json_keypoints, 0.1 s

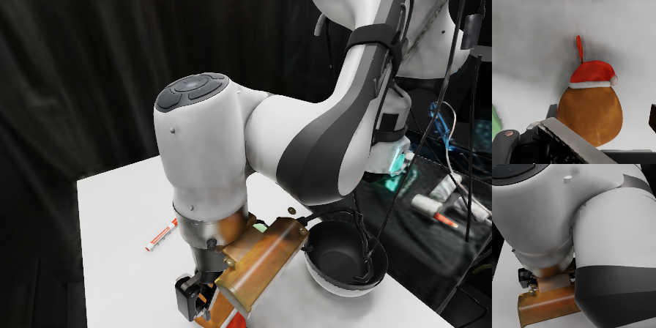R 632 162 133, 1 3 -100, 95 31 1, 84. Camera 704 366 538, -42 -71 -56, -85 53 -3
{"arm": {"points": [631.0, 158.9, 253.1, 582.5, 146.0, 132.4, 681.0, 178.5, 134.0]}}

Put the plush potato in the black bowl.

{"arm": {"points": [630.8, 162.4, 249.2, 581.4, 146.1, 129.4, 679.7, 178.3, 129.1]}}
